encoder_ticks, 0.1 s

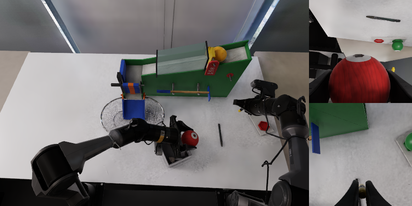R joints -12 84 -64 18 52 -14, 352 -330 203, 45 10 -89, -10 -98 -17, 9. L joints -51 96 -55 90 -32 102, 208 -107 188, 6 -85 -52, 99 12 -9, 65. Camera 3 0 875, 46 5 -89, 6 -100 -2
1914,3007,1317,2251,2636,1889,9,1468,3142,1417,3071,1679,3212,65

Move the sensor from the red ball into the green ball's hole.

1883,3075,1285,2223,2597,1882,0,1468,3142,1417,3071,1679,3212,54
